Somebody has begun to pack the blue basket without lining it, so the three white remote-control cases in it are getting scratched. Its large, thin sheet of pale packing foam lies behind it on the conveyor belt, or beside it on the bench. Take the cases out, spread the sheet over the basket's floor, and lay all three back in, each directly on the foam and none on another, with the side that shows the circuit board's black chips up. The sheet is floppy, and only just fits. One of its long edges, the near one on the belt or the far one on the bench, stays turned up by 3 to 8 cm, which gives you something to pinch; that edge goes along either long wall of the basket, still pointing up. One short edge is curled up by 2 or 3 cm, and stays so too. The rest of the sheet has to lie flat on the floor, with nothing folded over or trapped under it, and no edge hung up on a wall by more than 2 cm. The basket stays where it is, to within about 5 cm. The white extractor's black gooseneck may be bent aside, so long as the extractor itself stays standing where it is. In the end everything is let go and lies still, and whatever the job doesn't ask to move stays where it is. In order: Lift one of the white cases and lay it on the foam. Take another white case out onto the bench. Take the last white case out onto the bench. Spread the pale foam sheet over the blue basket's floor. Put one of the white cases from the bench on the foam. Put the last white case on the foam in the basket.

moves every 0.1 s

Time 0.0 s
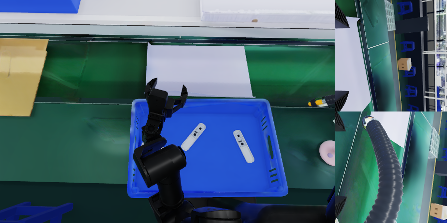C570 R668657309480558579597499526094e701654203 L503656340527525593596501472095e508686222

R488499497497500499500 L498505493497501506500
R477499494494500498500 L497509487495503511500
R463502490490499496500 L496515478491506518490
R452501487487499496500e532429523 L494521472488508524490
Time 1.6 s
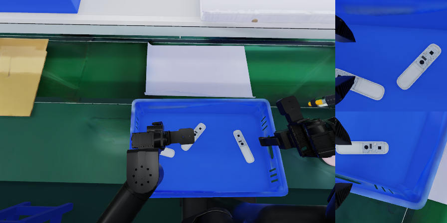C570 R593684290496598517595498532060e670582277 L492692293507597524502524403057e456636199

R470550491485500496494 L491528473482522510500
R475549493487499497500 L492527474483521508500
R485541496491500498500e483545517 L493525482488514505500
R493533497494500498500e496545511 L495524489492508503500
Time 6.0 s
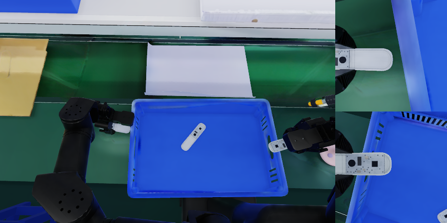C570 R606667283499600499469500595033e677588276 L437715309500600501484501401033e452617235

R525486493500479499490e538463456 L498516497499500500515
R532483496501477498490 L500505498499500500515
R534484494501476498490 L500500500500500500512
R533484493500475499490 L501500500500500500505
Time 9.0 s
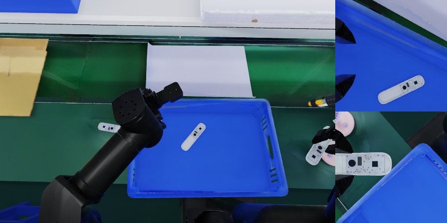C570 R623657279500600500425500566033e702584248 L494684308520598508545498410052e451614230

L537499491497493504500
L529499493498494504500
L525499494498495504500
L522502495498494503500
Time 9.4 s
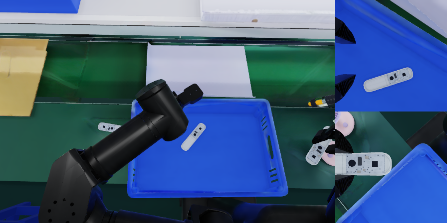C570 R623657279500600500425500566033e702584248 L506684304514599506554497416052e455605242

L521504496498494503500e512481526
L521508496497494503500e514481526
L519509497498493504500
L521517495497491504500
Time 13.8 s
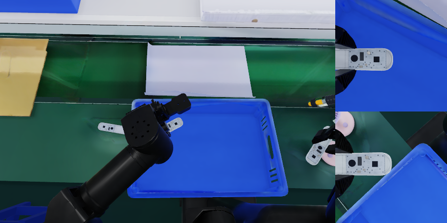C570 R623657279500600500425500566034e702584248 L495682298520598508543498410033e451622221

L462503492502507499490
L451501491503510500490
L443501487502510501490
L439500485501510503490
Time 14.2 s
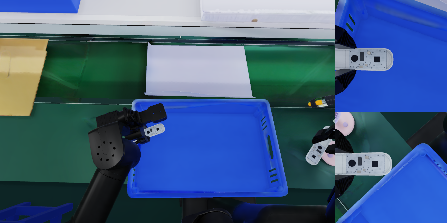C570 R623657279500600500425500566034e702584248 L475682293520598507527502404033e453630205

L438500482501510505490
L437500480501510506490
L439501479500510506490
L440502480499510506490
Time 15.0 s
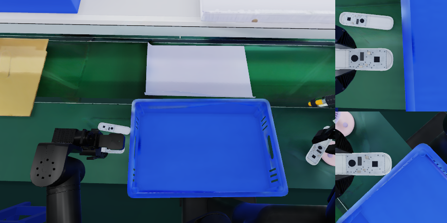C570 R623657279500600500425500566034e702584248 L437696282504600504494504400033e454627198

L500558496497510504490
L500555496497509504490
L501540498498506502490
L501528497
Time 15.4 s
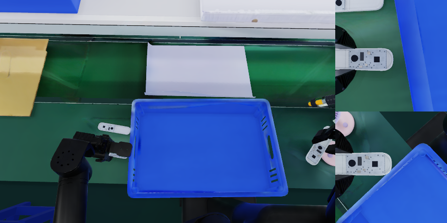C570 R623657279500600500425500566034e702584248 L437715281500600501484501401033e453627203

L500514499499501501515
L500504499499500501515
L501500502500500500512
L501500501500501500506
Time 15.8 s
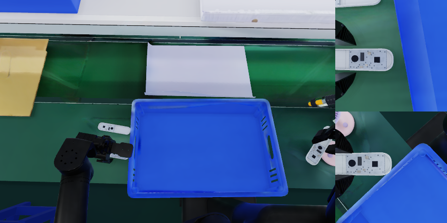C570 R623657279500600500425500566034e702584248 L437717281500600500484500401046e453626204

hold
hold
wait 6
L501485501
L502470502501499500500
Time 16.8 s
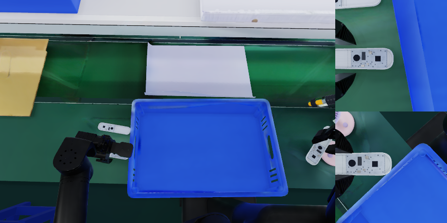C570 R623657279500600500425500566034e702584248 L437714280499600499483499401047e453626203

L510452509503498499500
L516440514504498499500
L523439521505498500500
L528444522505498500500
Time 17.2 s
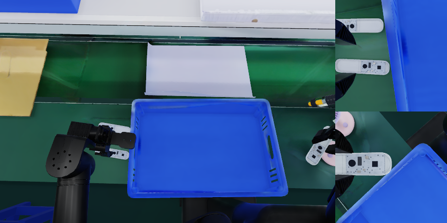C570 R623657279500600500425500566034e702584248 L445691286500600503487503401047e453626201

L541464528504499500495
L550480535504498500495
L559493538503499499495
L561499539503499499500
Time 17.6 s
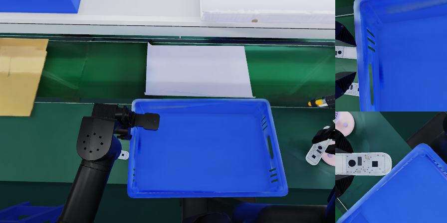C570 R623657279500600500425500566034e702584248 L465683301500600509491509401043e452623211

L563501538503499500500
L563501537503499500500
L562501537502500499500
L560501538502499500500
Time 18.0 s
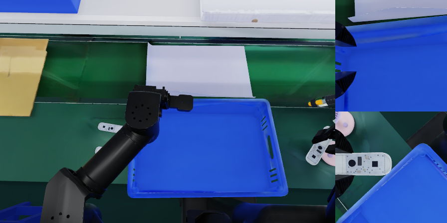C570 R623657279500600500425500566034e702584248 L491684318501599514495514401042e453613234

L559501538502499501494
L560501537502499500494
L559500539503498500494
L559501539503498500500
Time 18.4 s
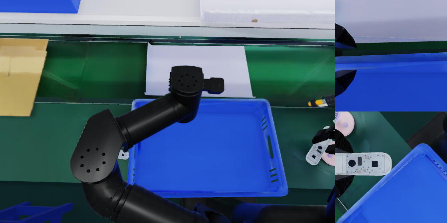C570 R623657279500600500425500566034e702584248 L516684334500598518497518402036e465605261

L554508537499499500500
L548515536495499500500
L534530530489498500500
L523542522484499500500
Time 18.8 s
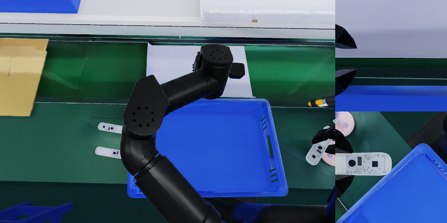C570 R623657279500600500425500566034e702584248 L535692348500600508497508400036e484607281

L511540512486498500500
L507533505489498500500
L503517501494499500500e516506508
L500506499
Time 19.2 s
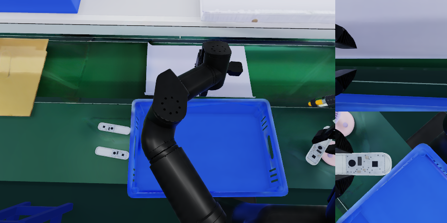C570 R623657279500600500425500566034e702584248 L538703350500600495498495400036e495613287

L498499501
hold
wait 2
L501514499500500500495
L501528499500499500495
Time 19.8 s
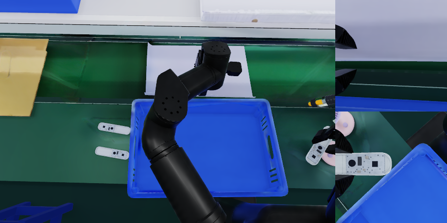C570 R623657279500600500425500566034e702584248 L538706350500600496499496400033e496614287

L501533496499499500493
L500530496
L500517498500500500469
L500506499500500500471
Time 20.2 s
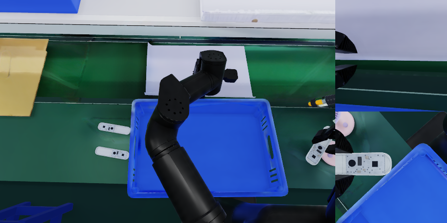C570 R623657279500600500425500566034e702584248 L538715349500600495500495400012e497619288

L501500501500500500481
hold
hold
hold
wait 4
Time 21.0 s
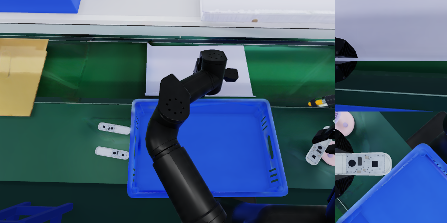C570 R623657279500600500425500566034e702584248 L538715350500600496500496400004e497618288

L499488500
L499474500
L498454500504500500497
L496442500509500500498
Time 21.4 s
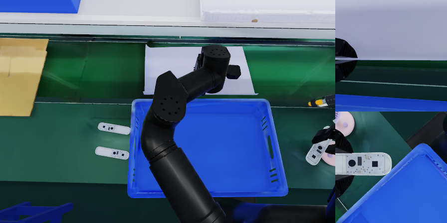C570 R623657279500600500425500566034e702584248 L537704348499600498500498400003e493612286

L495435494513500499498
L495433486515501499498
L496438475513501499498
L498444467511501499498
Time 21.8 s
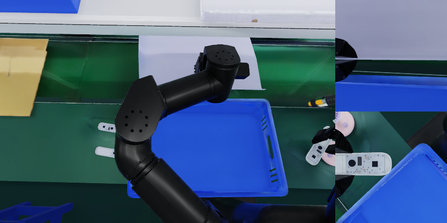C570 R623657279500600500425500566034e702584248 L534680340499599515501515401003e479601276

L500459454506502499498
L503470444
L504478438499501500498
L505480435498501500498
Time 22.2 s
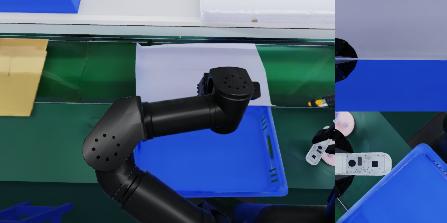C570 R623657279500600500425500566034e702584248 L534669316500599515500515401003e471596267

L504483441498501499498
L504486448499501499498e495487489
L503489456498501500498e500475489
L502486461498501500498
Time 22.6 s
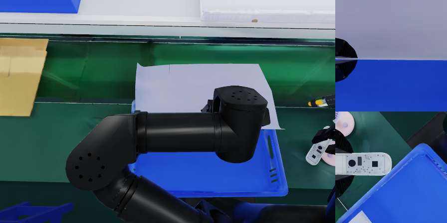C570 R623657279500600500425500566034e702584248 L535666293500600509500509400003e469592263

L502487459497500500498
L502491453495500500498e502475487
L502491448493500500498
L501494442490500501498
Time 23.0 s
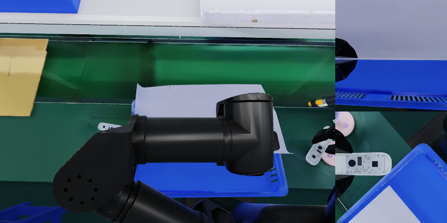C570 R623657279500600500425500566034e702584248 L535663270500600496500496400003e470583258

L501497446489501501498
L500499453490501500498e501477481
L500500466492500500498e501480481
L497500477495500501498
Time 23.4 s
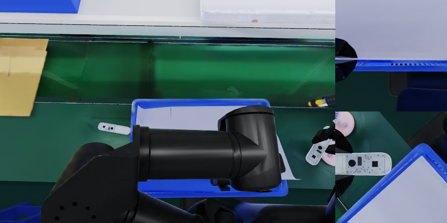C570 R623657279500600500425500566034e702584248 L536663252500598481500481402003e470576253

L499500488
L500500497
hold
hold
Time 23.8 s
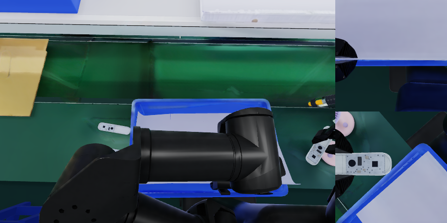C570 R623657279500600500425500566034e702584248 L536663250500598480500480402003e470575252

hold
hold
hold
hold
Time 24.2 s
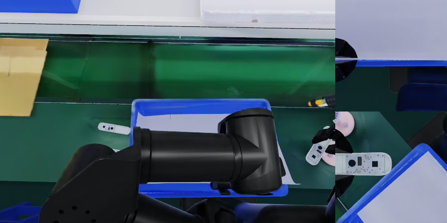C570 R623657279500600500425500566034e702584248 L536663250500598480499480402003e470575252

hold
hold
hold
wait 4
L500512500
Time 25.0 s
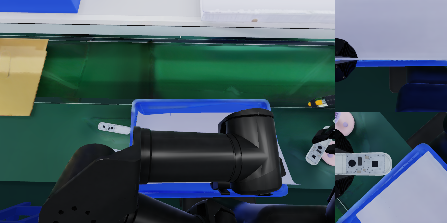C570 R623657279500600500425500566034e702584248 L536664250500598481499481402003e471575253

L500525499
L498536495497500501498
L498542494495500501498
L497544492495500501498e507514522
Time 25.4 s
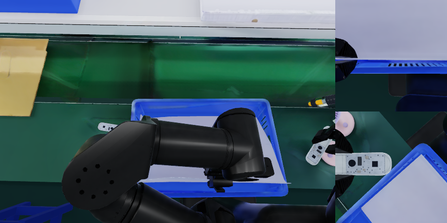C570 R623657279500600500425500566034e702584248 L536678250500598480499480402003e472580259

L498544491496500501498e507516521
L497538493497499501498
L498534494496499500498
L499529496
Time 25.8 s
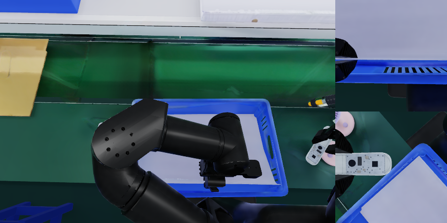C570 R623657279500600500425500566034e702584248 L536694249500597477499477403003e475587267

L499525496
L499513498499500501514
L499502499499500501512
L499499501500500500509
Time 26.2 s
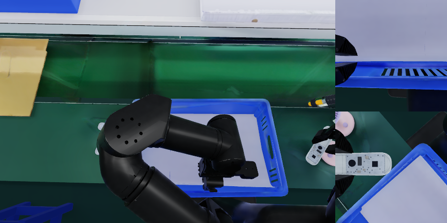C570 R623657279500600500425500566034e702584248 L536698248499597476499476403012e476590270

hold
hold
hold
hold
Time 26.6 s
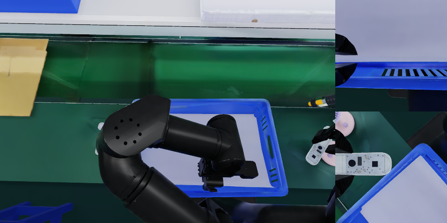C570 R623657279500600500425500566034e701584249 L535698248499597476499476403013e475590269

R491507504500502500490 L500486504
R483514509500504500490 L500472507
R471523513499506499490 L494465517502500498500
R462529517499508500490 L487463522503500497500
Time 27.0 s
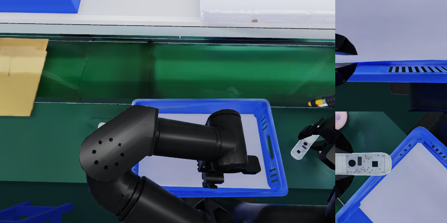C570 R614663284500600501431499572034e691581260 L533687252500597475499475403013e470588261

R457534519499508500490 L483476522505500497505
R455536520499509499490 L480490520505500496505
R454537520499510499490e441516544 L480497513503500496505
R453537520499510500490 L482500510502500497500e477527459
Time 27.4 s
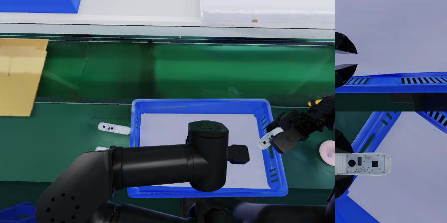C570 R595678294500600501442500581034e669586279 L525682261505598481497482402018e457598244

R457540519499510500490 L482501509502500497500e481531459
R459544517499510500490 L482501509502500497500
R462548515499510500490 L482502508501500496505
R464550514499510501490 L480502510501501495505e497584446
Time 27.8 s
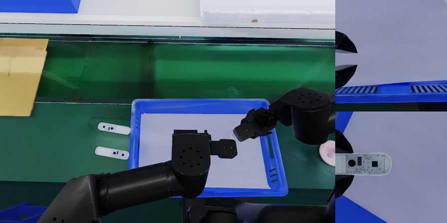C570 R579696302500600501454499589034e649600289 L519681266508599485495485401021e452613228

R471548511499509500490 L467503516503501493508e505585429
R475545510499508500490 L448506522504499494506e511572422
R486535505499504500490 L427508527504497496510e514546433
R496527501 L428506533504497496508
